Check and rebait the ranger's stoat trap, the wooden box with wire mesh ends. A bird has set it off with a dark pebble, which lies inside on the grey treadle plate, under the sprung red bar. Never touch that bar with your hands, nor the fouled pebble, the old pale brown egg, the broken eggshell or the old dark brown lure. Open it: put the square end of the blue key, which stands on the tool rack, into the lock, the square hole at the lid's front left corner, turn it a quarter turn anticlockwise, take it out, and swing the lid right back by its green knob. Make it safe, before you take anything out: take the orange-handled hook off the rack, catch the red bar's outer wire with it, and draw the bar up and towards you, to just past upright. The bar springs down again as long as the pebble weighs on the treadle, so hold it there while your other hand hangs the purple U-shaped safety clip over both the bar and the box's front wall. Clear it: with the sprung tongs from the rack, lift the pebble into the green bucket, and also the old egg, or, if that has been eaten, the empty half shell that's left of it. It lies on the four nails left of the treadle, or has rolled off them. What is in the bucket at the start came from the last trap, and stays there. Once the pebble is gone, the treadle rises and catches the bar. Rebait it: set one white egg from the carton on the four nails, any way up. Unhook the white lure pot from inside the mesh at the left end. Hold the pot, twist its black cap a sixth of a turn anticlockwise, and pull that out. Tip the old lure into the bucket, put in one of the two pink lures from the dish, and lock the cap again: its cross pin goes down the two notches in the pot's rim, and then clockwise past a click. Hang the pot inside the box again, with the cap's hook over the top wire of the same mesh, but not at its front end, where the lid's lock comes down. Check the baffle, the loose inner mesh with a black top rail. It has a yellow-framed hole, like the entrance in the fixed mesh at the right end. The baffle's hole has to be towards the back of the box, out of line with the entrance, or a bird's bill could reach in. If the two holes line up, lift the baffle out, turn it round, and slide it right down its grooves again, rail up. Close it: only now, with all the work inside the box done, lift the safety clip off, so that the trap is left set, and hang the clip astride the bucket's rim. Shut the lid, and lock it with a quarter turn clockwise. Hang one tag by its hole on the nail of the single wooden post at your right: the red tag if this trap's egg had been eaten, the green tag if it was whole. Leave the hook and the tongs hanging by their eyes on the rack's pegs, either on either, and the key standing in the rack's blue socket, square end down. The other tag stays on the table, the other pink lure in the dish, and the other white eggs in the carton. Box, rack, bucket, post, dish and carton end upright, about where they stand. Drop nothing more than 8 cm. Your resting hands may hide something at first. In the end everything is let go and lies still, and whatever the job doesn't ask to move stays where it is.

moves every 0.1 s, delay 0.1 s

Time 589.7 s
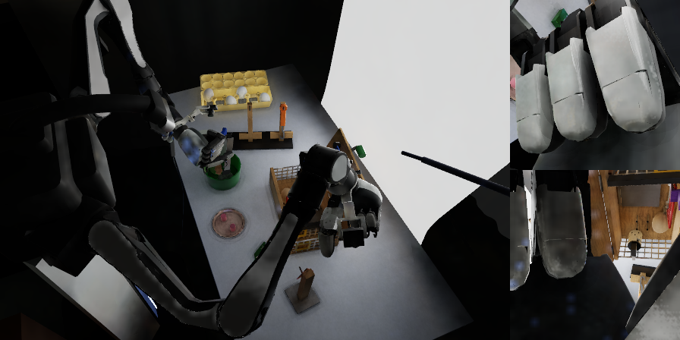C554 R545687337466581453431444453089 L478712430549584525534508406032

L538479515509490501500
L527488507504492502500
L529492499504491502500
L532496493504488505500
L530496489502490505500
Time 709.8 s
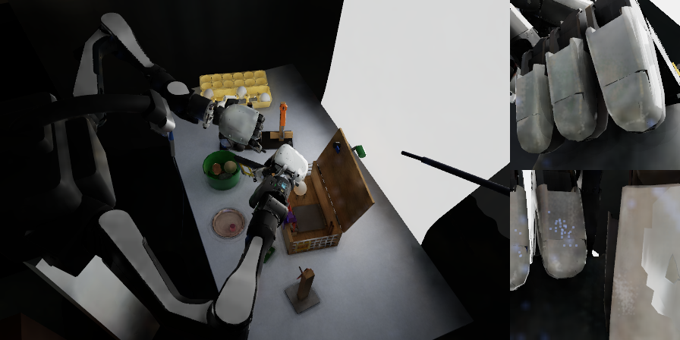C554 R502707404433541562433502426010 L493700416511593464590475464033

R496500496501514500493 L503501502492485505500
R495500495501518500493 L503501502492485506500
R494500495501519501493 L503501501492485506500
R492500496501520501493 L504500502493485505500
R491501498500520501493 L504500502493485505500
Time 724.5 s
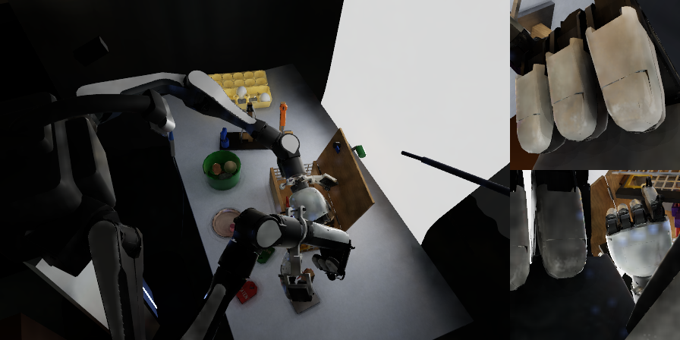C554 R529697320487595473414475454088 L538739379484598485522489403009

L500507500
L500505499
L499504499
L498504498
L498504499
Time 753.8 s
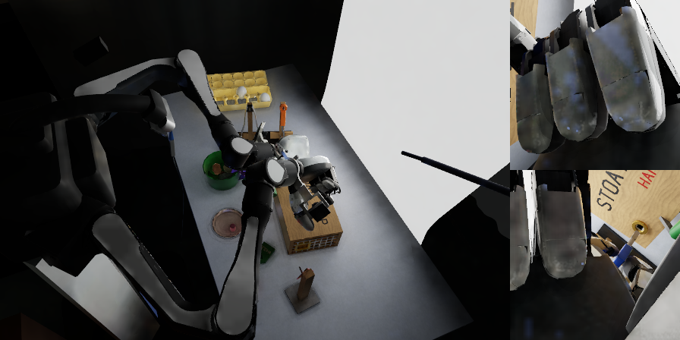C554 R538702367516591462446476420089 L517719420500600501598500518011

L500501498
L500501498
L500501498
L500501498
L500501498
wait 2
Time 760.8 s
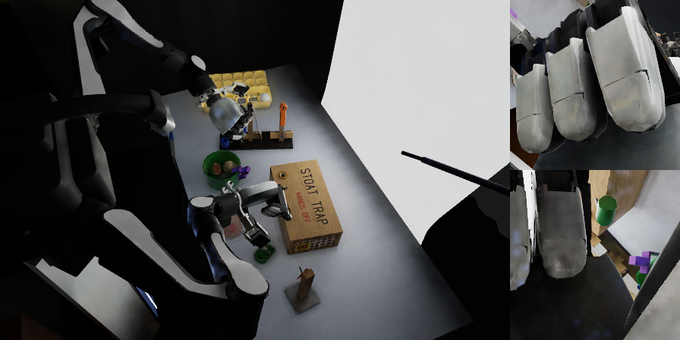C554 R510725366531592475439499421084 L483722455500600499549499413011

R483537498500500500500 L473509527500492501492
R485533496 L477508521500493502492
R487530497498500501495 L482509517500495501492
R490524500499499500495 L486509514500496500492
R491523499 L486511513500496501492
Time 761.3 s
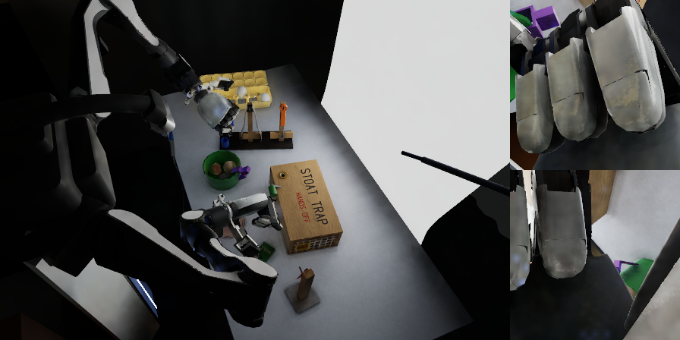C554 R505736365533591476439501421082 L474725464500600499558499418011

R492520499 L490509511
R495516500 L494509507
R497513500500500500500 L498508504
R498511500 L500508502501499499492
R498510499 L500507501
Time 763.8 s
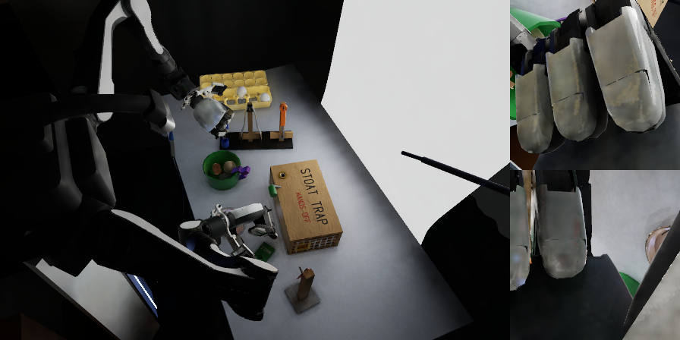C554 R503747365532591475439500421081 L470735468499600499561500421011

L501506501
L501507500
L501507500
L500507501
L500507501
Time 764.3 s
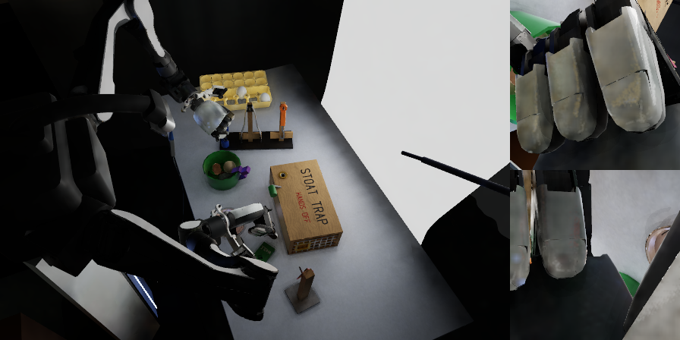C554 R503747365532591475439500421081 L470737468499600499561500421011

L500507501
L500506500
L500506500
L501507500
L501507501
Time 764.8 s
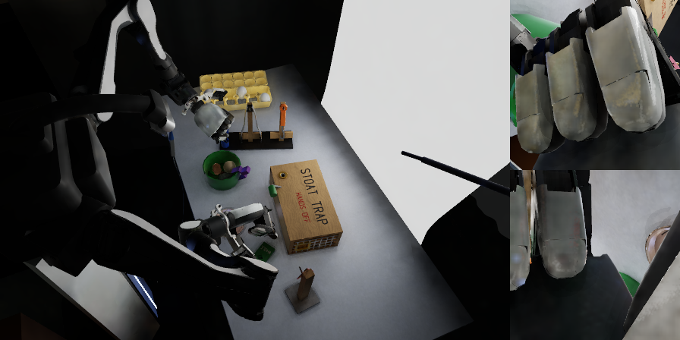C554 R503747365532591475439500421081 L470740468499600499561499421011

L500504501
hold
hold
hold
R500503500
R500506500
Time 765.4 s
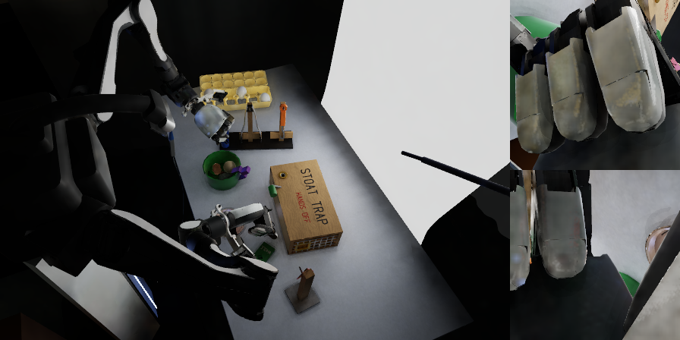C554 R503747365532591476439500420081 L470741468500600499561500421011

R500506499
R499507500
R500507500
R499507500
R500507499
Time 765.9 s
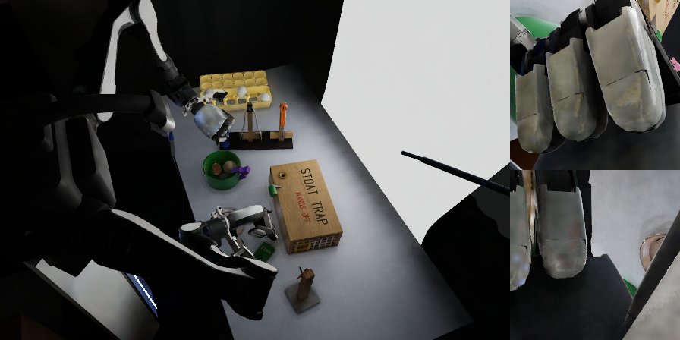C554 R503750365532591476439500421081 L470741468500600499561500421011

R499508500
R500507500
R499504500
hold
hold
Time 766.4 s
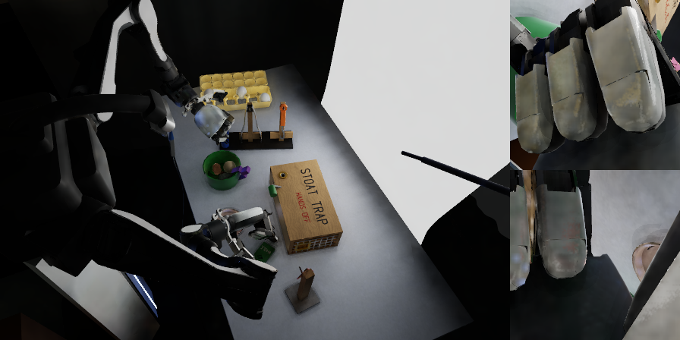C554 R503752365532591475439500421080 L470741468500600499561500421011

hold
hold
R500500500500500500460
R500500500500500500460
R500500500500500500469
R500501500500500500487
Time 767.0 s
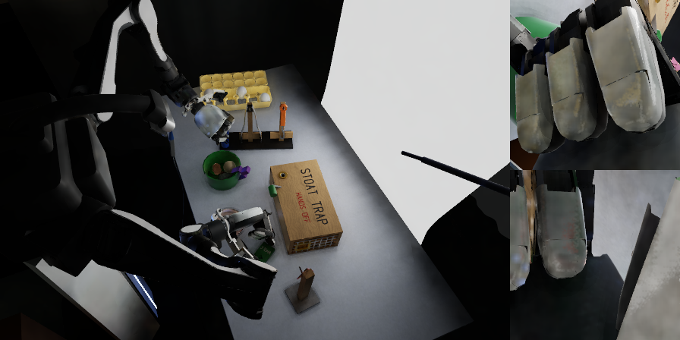C554 R503752365533591476439501421053 L470741468500600499561500421011

R500501500500500500488
R500501500500500500488
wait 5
L501500500500500500526
L500500500500500500526
L500500500500500500520
L500500499500500500513
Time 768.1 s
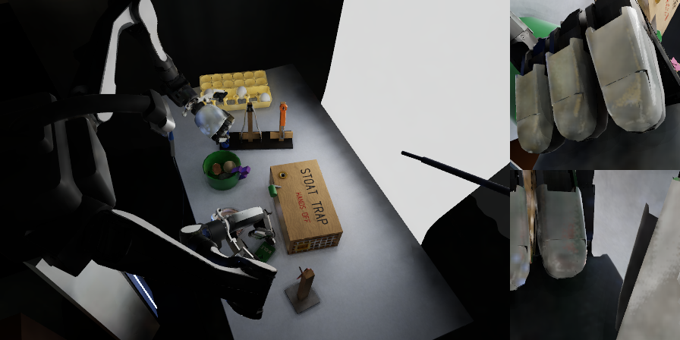C554 R503752365533591476439501421052 L470741468500600499561500421023

L500500499500500500509
L500500499500500500506
L500500499500500500505
L500500500499500500505
L500500499499500500505
R500484498496498500490 L500488499500500500505
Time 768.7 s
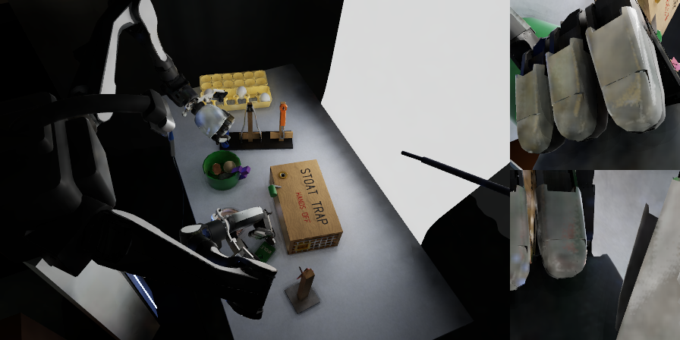C554 R503752365533591476439501421052 L470741468500600500561500421027

R500468496492496499490 L500476498
R501461492488494497490 L501468499
R503460490487492495500 L501466500
R503468485485493496500 L500466501
R503472484484493496500 L500466500
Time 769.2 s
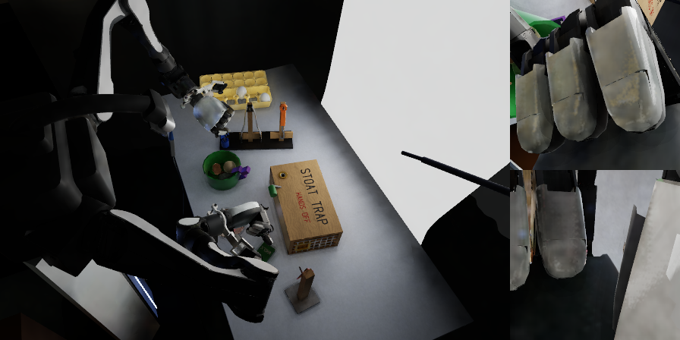C554 R503741361538583460447485417040 L470731468500600500561500420027

R506475487484493495500 L500478500
R508477490484492495500 L500490500
R512479494484492495500 L499499499
R514481496485492494500 L498500498
R517482499485492494500 L498500498
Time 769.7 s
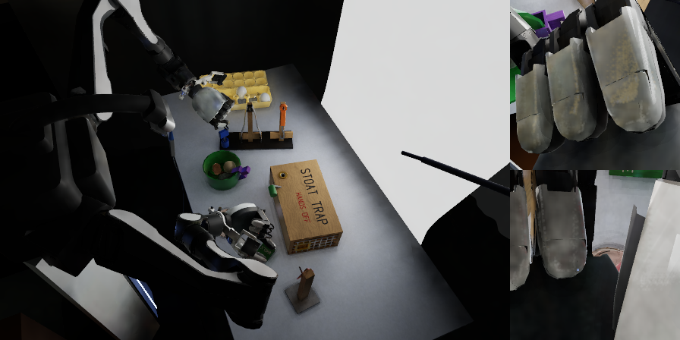C554 R506732355552563442458459419040 L471723468501600501560500420027

R518484500484492494500 L499501498
R519484503485492495500 L498501498
R520484504485492495500 L498501498
R520485503485492495500 L499501498
R520485503485492495500 L499501498
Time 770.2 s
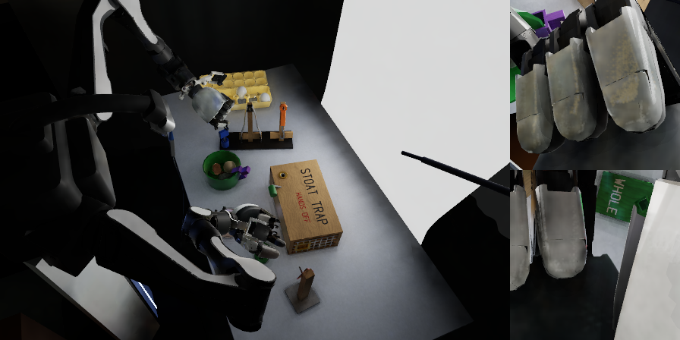C554 R513727355564543436467440427040 L471723468501600501560500420027

R520489497485494496500 L499501498
R519492494486496497500 L498500498
R515494492489497497500 L498500498
R511496492494498498500 L499501498
R507499492496499499500 L498501499
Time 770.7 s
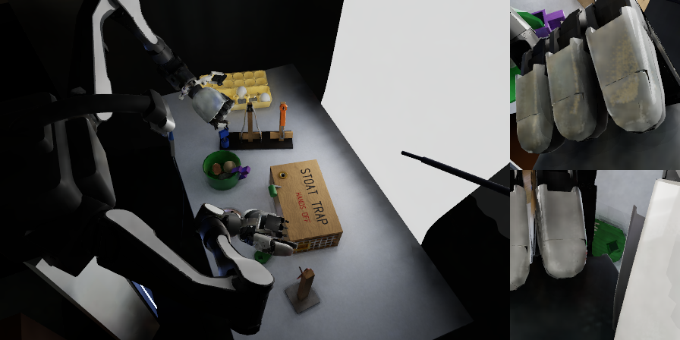C554 R520725354572526435472426439040 L471723468501600500560500420027

R505499491496500499500 L498501499
R504500492496500499500 L499501499
R504500493497500499500
R504500493497500499500 L499500498
R504499493496500499500 L499500498
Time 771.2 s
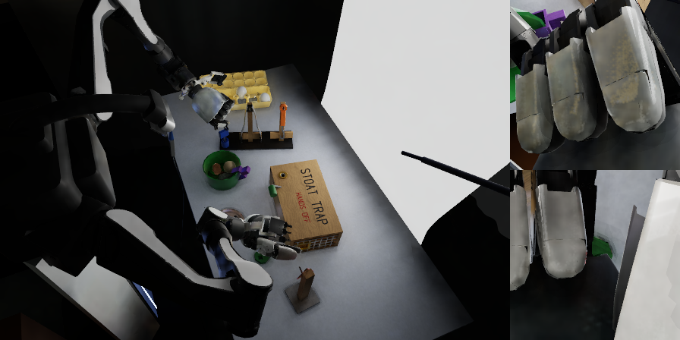C554 R522726351572522434472423443040 L470724468501600501560500420027

R503499495 L499500498
R502498497 L499501499
R501497499 L498501499
R500497500 L498501498
R500497500 L499501499
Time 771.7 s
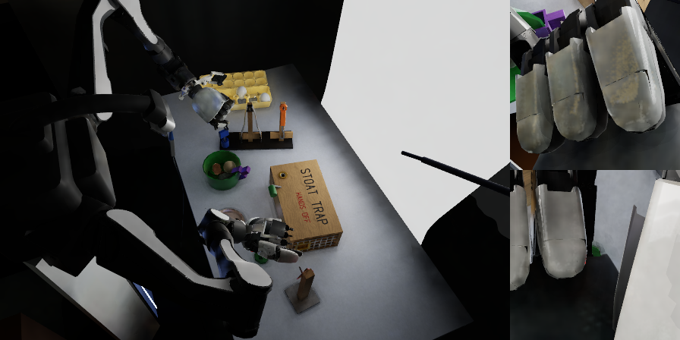C554 R523726350572521434472421445040 L470724468501600501560500420027

R500497500 L499500499
R500497500
R500497500
R500497500 L499501498
R501498500 L499501498
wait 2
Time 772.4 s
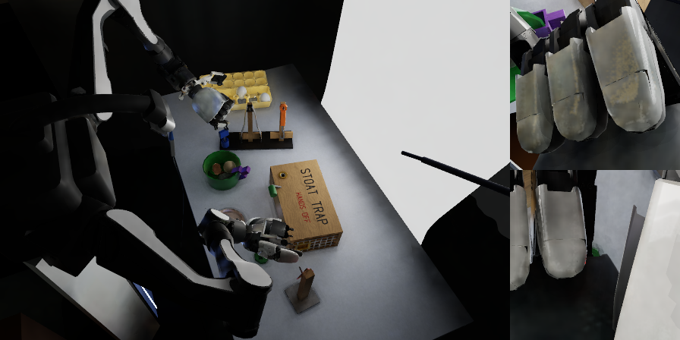C554 R523726350572520433471421446040 L470724468501600500560500420027

R494501500507503502500
R489504500513507505500
R486505501516508507505
R486505501516508507505
R486505501516507507507
R486505500516507507506
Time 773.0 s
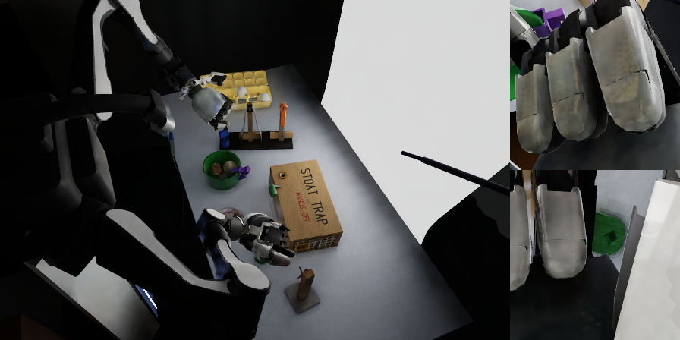C554 R517729350558545432470434431040 L470724468500600499561499420027

R487505499515508506509
R488505499515508506508
R489506500515508507510
R489506501515508507509
R490506502515508507511
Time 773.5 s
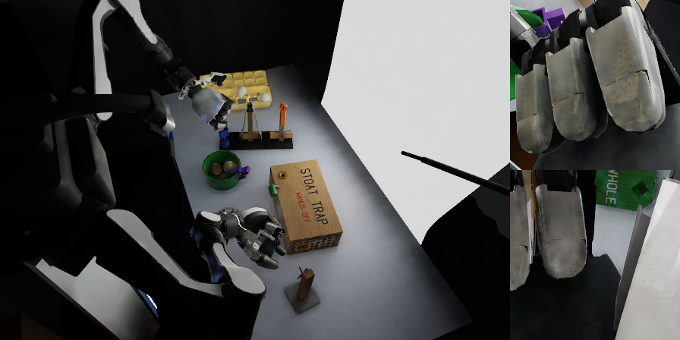C554 R511732351542569442465453419046 L470724468500600499561499420027

R491506503515508507510
R492506504515508507511
R493506504514508506510
R495506505514508506511
R495507506514508507509
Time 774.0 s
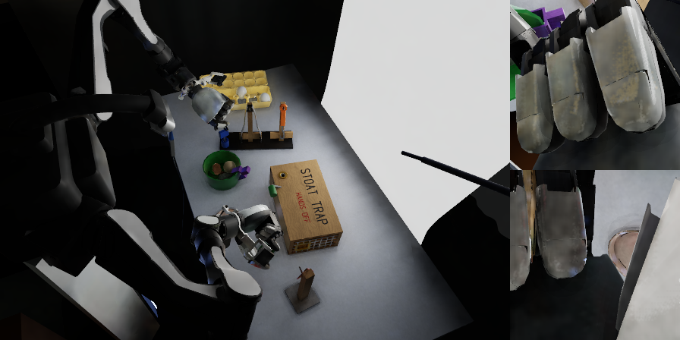C554 R507735354526586457458470414053 L470724468500600499561499420027

R497507508515508507511
R497507509515508506510
R498507509514508506511
R497508510514509506509
R498510511514509506511
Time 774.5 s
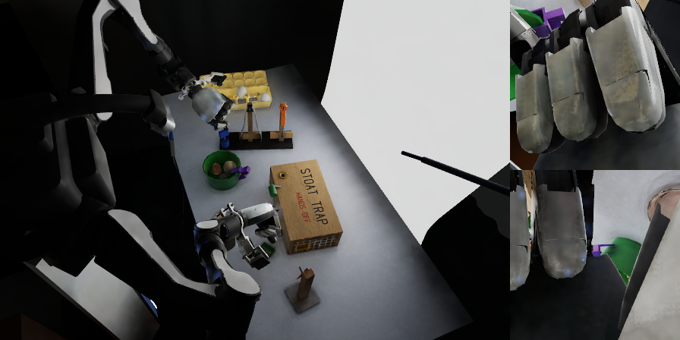C554 R504738360509598484447491416062 L470724468500600499561499420027

R498513511514508506510
R498510505508504504508
R499512500502502502508
R499513500501502501507
R499513502502501501506
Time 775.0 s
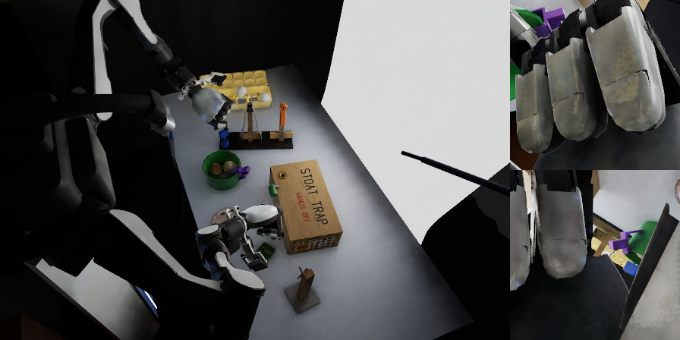C554 R504742363502600497441499420068 L470724468500600499561499420027

R498511502502501502505
R498510500
R499509500
R499510501501501501500
R499509502
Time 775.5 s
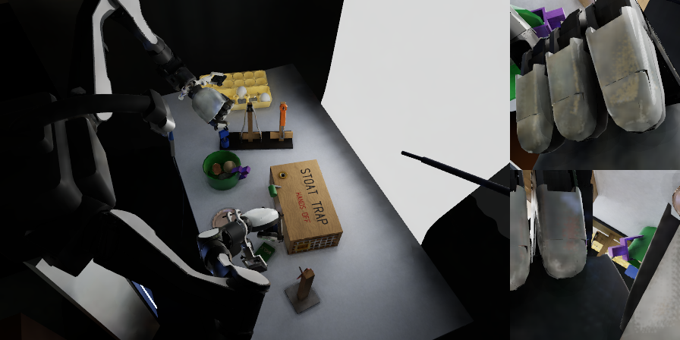C554 R504747364501600499439500420069 L470724468500600499561499420027

R499506501
R499503500
hold
hold
hold
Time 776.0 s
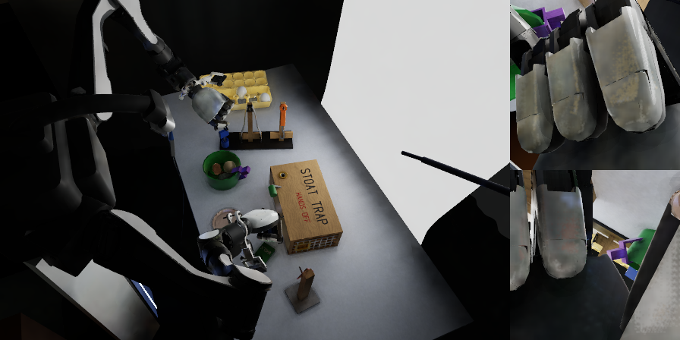C554 R504748364500600500439500421069 L470724468500600499561499420028

hold
R500503500
R500506501
R499508500
R499509500
R499509500
R499509500
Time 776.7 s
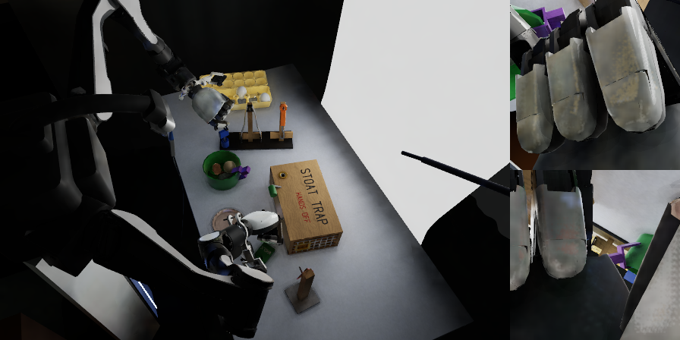C554 R504751364500600500439500421069 L470724468500600499561499420028

R499509500
R499509500
R499506500
R499503500
R500500500
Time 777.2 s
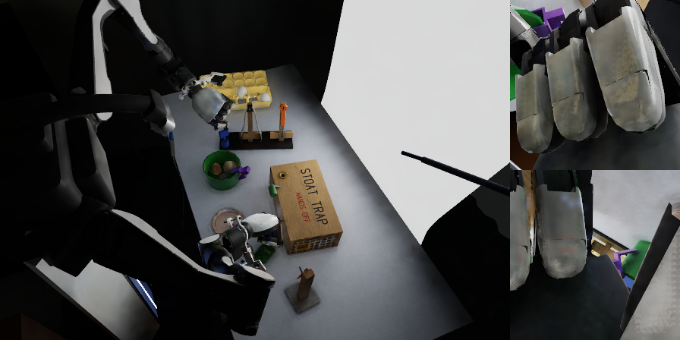C554 R504754364500600500439500421069 L470724468500600499561499420028

hold
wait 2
R500500500500500500464
R500500500500500500464
R501500501500500500473
R501500500500500500483
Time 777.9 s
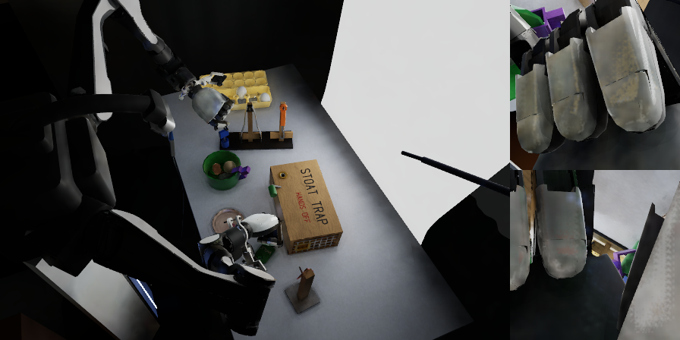C554 R504754364500600500439500421056 L470724468500600499561499420028

R500500500500500500483
R500500500500500499483
hold
hold
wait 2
R500490501
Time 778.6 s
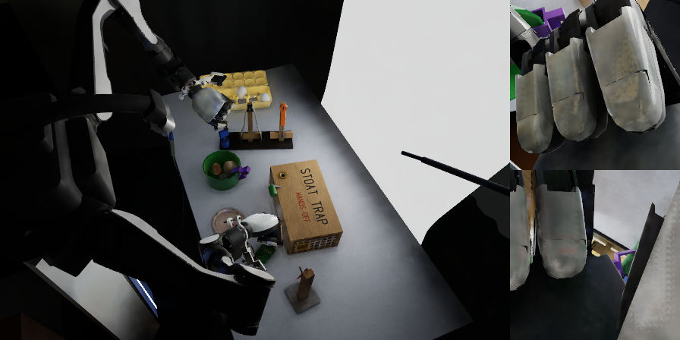C554 R504754364501600500439501421056 L470724468500600499561499420028

R501479501
R503471498496497500490
R507466496491495498490
R509471493488493497490
R509475495488491497490
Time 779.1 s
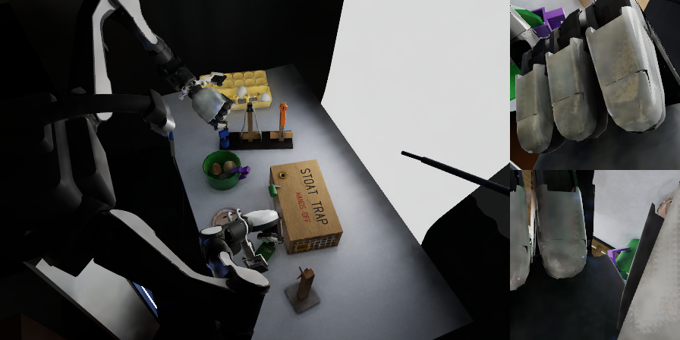C554 R505745361502599485444489418056 L470724468500600499561499420028

R508480494487491497490
R508482494486492497490
R508482495486492497490
R507483496487492498490
R508483497487491497490
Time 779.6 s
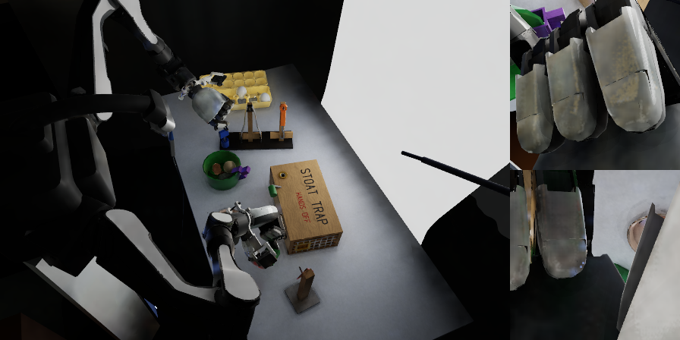C554 R507739356508591460455468417056 L470724468500600499561499420028

R508484496487492497490
R508484496487492497490
R509485496486492497490
R509485497485492497490
R510485498485492497490
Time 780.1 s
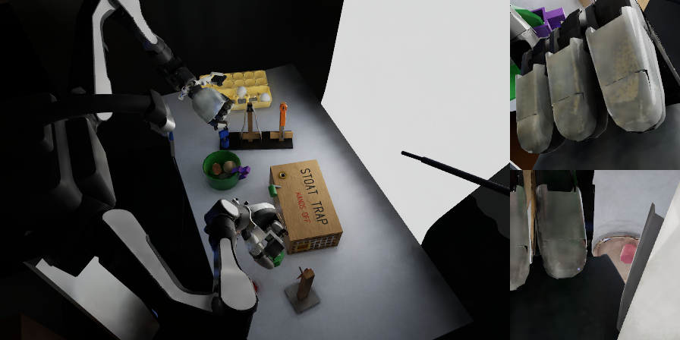C554 R510732352520575437469444423056 L470724468500600499561499420028

R510485500485492497490
R511486502485492497490
R513487506485492497490
R515487509485492497490
R517490509486492497490
